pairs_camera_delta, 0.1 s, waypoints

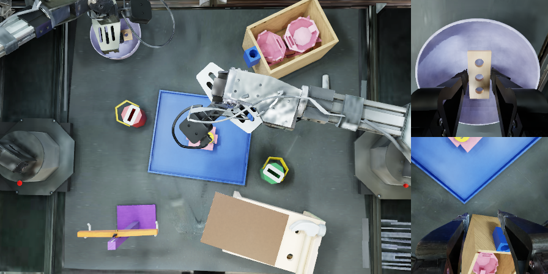R 54 -80 693, 2 0 100, -66 -75 1, 35. L -235 -272 835, 4 6 100, -15 -99 6, 27. Camera 853, -3 -7 -100

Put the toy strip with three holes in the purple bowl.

R: position x=-11 y=+13 z=+5 rotation rx=+0.1 ry=+1.7 rz=+5.8 grip=+5 | L: position x=-1 y=+2 z=+11 rotation rx=-0.4 ry=-0.2 rz=+0.0 grip=-4
